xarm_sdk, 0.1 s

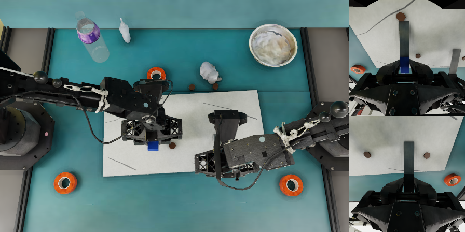R -96 -119 66, -1 -4 -100, 1 -100 4, 25. L -19 69 63, -10 2 -99, 3 -100 -2, 27. Camera -172 3 792, 29 1 -96, 0 -100 -1
right.set_servo_cartesian([-95.5, -119.0, 65.9, 177.5, 0.4, 0.8])
right.set_gripper_position(350)
left.set_servo_cartesian([-18.8, 69.0, 63.1, -178.6, 5.8, 2.1])
left.set_gripper_position(374)

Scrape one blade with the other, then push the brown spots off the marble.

right.set_servo_cartesian([-53.7, -125.5, 63.0, 176.8, 0.2, 0.6])
right.set_gripper_position(0)
left.set_servo_cartesian([4.4, 72.1, 61.9, -178.2, 5.9, 2.5])
left.set_gripper_position(0)
